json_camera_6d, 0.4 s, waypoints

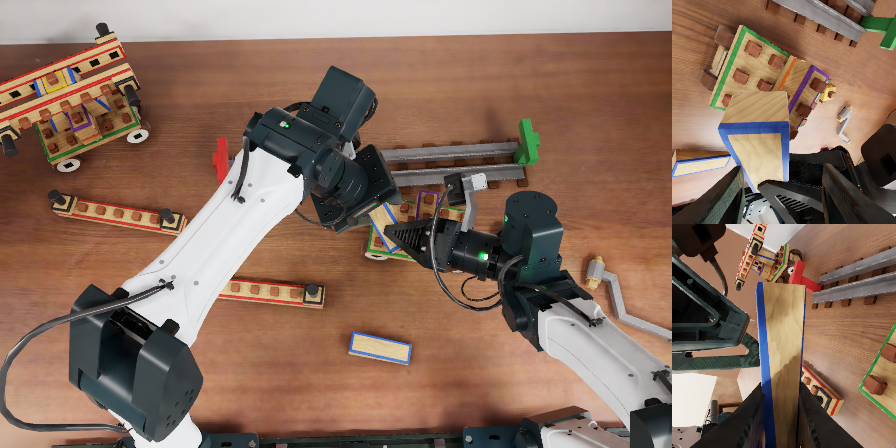R 84 10 767, -89 -25 39, 40 3 92, 19. L 60 -24 749, 52 26 81, 79 -51 -34, 50. Camera 898, -1 -35 -94
{"right": {"position": [0.084, 0.010, 0.767], "rotation": [0.238, -0.969, -0.068, 0.398, 0.033, 0.917], "gripper": 0.019}, "left": {"position": [0.060, -0.024, 0.749], "rotation": [-0.320, -0.822, 0.472, 0.791, -0.506, -0.344], "gripper": 0.050}}

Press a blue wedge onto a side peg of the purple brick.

{"right": {"position": [0.084, 0.011, 0.767], "rotation": [0.236, -0.969, -0.071, 0.396, 0.029, 0.918], "gripper": 0.000}, "left": {"position": [0.052, -0.019, 0.746], "rotation": [-0.323, -0.811, 0.488, 0.800, -0.510, -0.316], "gripper": 0.049}}
